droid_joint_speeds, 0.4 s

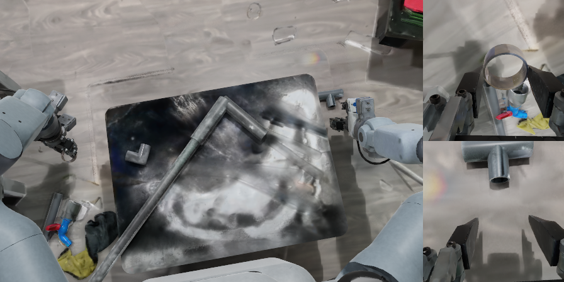R joints -171 -38 63 66 122 4 0, 449 -496 54, 41 -1 -91, -4 -100 0, 55. L joints -29 -66 140 -61 -113 34 26, 458 380 141, -18 6 -98, -52 -85 5, 43. Camera 145 -13 1381, 22 -4 -97, -17 -99 0

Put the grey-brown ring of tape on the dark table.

[0.00, 0.00, 0.00, 0.00, 0.00, 0.00, 0.00, 0.45, -0.62, -0.24, 0.13, -0.45, 0.58, -0.19, 0.44, 1.00]
